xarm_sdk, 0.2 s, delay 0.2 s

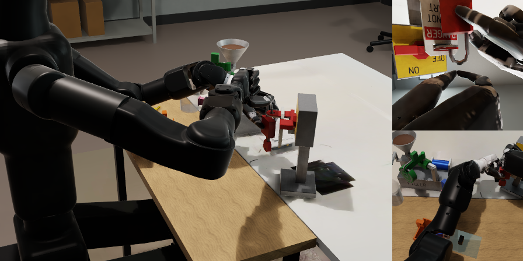R 555 -159 228, 96 -8 -26, 9 99 4, 0, tips 14 95 166, 13 117 184, 6 91 124, -9 97 116, -31 110 118. L 552 -153 146, -8 -78 -61, 100 -10 0, 19, tips -11 98 162, -12 143 169, -3 111 116, 11 112 111, 34 113 109. Camera -107 -1126 768, 37 79 -48, 91 -42 0
right.set_servo_cartesian([555.4, -159.0, 228.4, 171.0, 74.8, 166.1])
right.set_gripper_position(0)
right.move_thumb(13.7, 95.4, 165.7)
right.move_index(13.5, 116.7, 184.0)
right.move_middle(6.2, 91.4, 123.9)
right.move_ring(-8.5, 96.8, 116.2)
right.move_little(-30.5, 110.4, 118.3)
left.set_servo_cartesian([552.2, -153.5, 146.3, -179.7, 52.1, 84.6])
left.set_gripper_position(169)
left.move_thumb(-11.3, 98.3, 162.1)
left.move_index(-12.1, 142.9, 168.6)
left.move_middle(-3.3, 110.5, 115.8)
left.move_ring(10.9, 112.0, 110.9)
left.move_little(34.5, 113.5, 109.3)

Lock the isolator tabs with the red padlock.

right.set_servo_cartesian([554.7, -157.7, 221.5, 170.6, 74.7, 165.8])
left.set_servo_cartesian([552.9, -153.1, 150.6, -179.4, 51.9, 84.5])
left.set_gripper_position(0)
left.move_thumb(-11.4, 98.2, 162.2)
left.move_index(-12.1, 142.8, 168.5)
